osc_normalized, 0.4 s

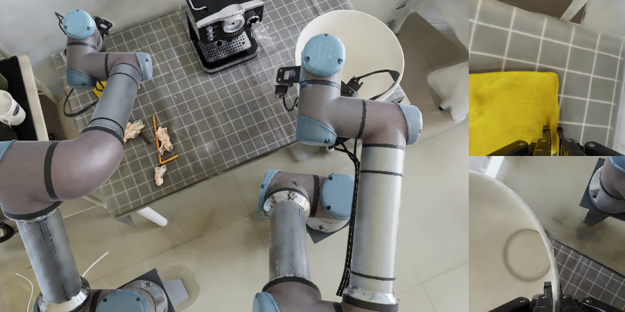R 248 -355 1029, 9 -20 -97, -37 90 -22, 5. L 758 98 762, 22 2 -98, 97 8 22, 9. Camera -28 20 1983, 23 -12 -96, -47 -88 0

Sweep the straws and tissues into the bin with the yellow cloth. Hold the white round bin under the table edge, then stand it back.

[-0.049, 0.717, 0.000, -0.005, 0.006, 0.064, 1.00, 0.000, 0.000, 0.000, 0.000, 0.000, 0.000, 1.00]
